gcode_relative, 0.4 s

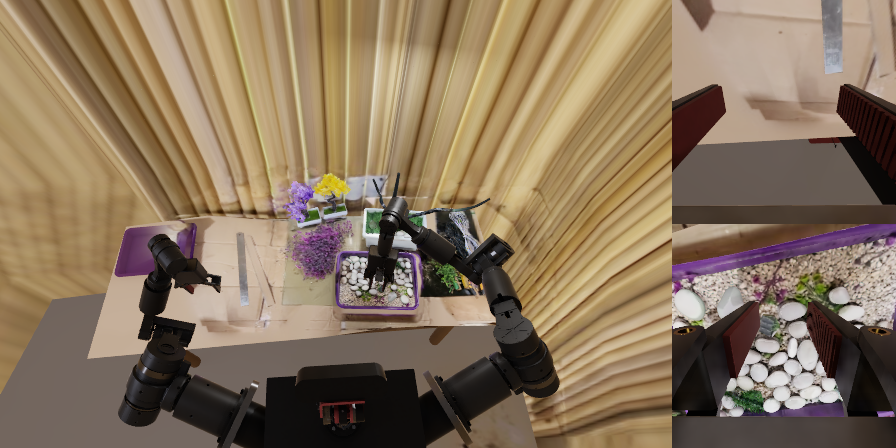R 384 -154 104, -14 4 -99, 26 97 0, 40. L 377 457 173, 1 -3 -100, -1 -100 3, 86. Camera -118 3 1385, 52 -1 -85, -5 -100 -2

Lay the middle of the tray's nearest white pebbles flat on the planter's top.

T1 G91 G1 X-3.2 Y6.6 Z-25.6 A-0.6 B0.8 C-0.3 S41.9
